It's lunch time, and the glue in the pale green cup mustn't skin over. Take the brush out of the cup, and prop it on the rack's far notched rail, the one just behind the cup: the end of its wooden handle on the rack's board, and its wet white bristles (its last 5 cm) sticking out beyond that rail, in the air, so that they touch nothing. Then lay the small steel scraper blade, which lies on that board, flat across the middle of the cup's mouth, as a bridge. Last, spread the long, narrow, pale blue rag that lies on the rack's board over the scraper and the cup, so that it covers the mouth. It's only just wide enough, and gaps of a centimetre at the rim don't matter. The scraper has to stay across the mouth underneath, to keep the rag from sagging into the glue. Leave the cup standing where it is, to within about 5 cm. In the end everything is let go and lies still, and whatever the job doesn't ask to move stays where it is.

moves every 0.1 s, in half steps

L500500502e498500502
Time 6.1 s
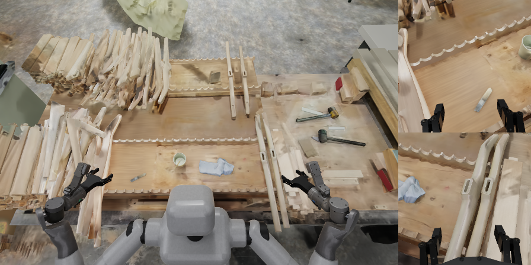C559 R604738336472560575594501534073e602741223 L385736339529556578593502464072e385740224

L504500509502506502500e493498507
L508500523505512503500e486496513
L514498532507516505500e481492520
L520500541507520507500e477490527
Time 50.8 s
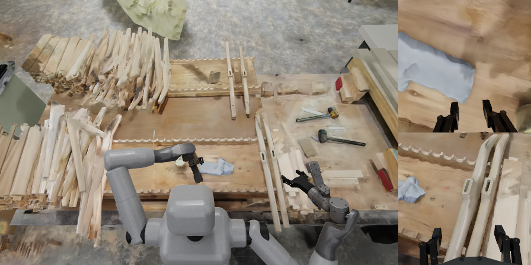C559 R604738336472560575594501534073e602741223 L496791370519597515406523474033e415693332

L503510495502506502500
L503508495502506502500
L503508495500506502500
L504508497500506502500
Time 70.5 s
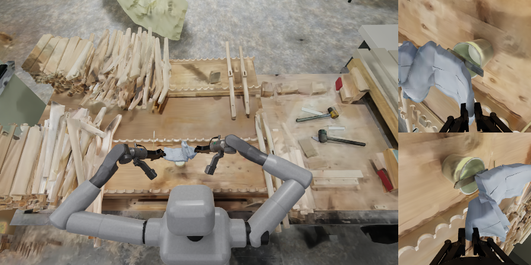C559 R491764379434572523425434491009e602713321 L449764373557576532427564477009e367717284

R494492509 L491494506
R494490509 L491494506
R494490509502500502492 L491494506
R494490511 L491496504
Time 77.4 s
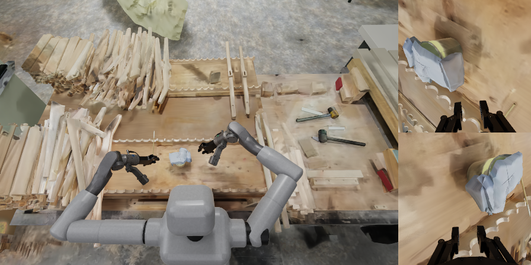C559 R499777385438578500423438515025e594716328 L436776371556576533427564476025e366725276

hold
hold
hold
hold
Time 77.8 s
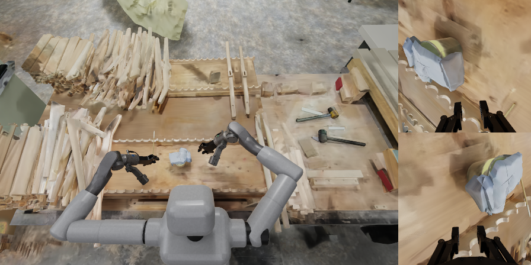C559 R499777384438578500423438514025e594716328 L436776371556576533427564476025e366725276

hold
hold
hold
hold
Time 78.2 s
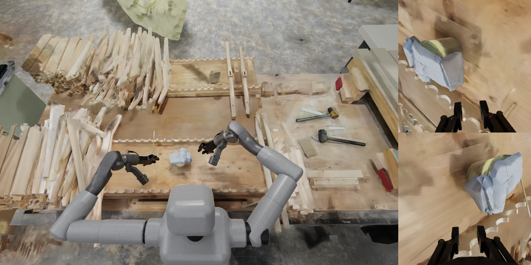C559 R499777384438578500423438514025e594716328 L436776371556576533427564476025e366725276

hold
hold
hold
hold
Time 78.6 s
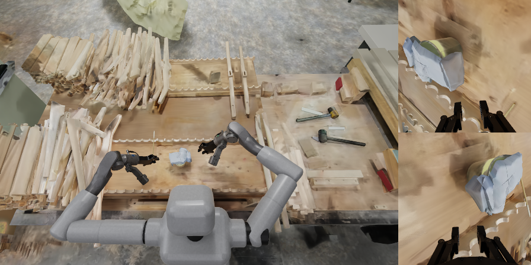C559 R499777384438578500423438514025e594716328 L436776371556576533427564476025e366725276

done
